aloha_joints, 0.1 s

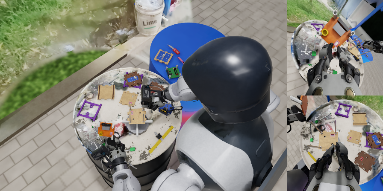R joints -61 -56 50 -131 -53 13 67, 383 -15 150, 54 57 -62, 72 -70 -1, 5. L joints 99 -21 -55 -124 10 4 29, 374 198 122, 87 -47 -13, -33 -77 55, 11. Camera -13 398 1192, 36 -37 -86, -72 -70 0
[1.730, -0.363, -0.964, -2.157, 0.171, 0.064, 0.499, 0.09, -1.068, -0.978, 0.874, -2.285, -0.917, 0.218, 1.173, 0.04]

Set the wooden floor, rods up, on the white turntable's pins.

[1.730, -0.363, -0.964, -2.157, 0.171, 0.064, 0.499, 0.00, -1.084, -0.975, 0.874, -2.280, -0.924, 0.210, 1.140, 0.00]
